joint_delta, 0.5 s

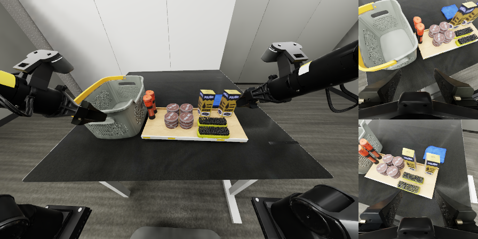R joints 18 52 -49 -3 49 3, 260 -268 251, 62 16 -77, 23 -97 -1, 83. L joints -24 51 -46 4 52 -6, 222 222 251, 55 -24 -80, -41 -91 0, 83. Camera -22 -24 439, 73 -2 -68, -4 -100 -1

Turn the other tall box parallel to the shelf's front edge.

R622461507296581801501 L500500500500500500501
